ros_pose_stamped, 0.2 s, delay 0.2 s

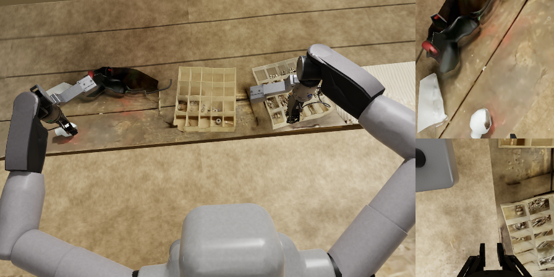R 461 -240 170, -1 1 -100, 99 -13 -1, 17. L 533 479 133, 30 10 -95, -77 -56 -30, 70. Camera 2 44 1101, 40 -2 -92, -9 -100 -2
right_pose: {position: {x: 0.4607, y: -0.2404, z: 0.1700}, orientation: {x: -0.753, y: -0.658, z: 0.001, w: 0.004}}
right_gripper: {position: 0.0175}
left_pose: {position: {x: 0.5332, y: 0.4786, z: 0.1326}, orientation: {x: -0.875, y: 0.457, z: -0.109, w: 0.116}}
left_gripper: {position: 0.0704}

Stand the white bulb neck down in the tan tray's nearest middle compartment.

right_pose: {position: {x: 0.4586, y: -0.2495, z: 0.1723}, orientation: {x: -0.755, y: -0.656, z: 0.000, w: 0.001}}
right_gripper: {position: 0.0167}
left_pose: {position: {x: 0.5446, y: 0.5046, z: 0.1148}, orientation: {x: -0.804, y: 0.579, z: 0.007, w: 0.134}}
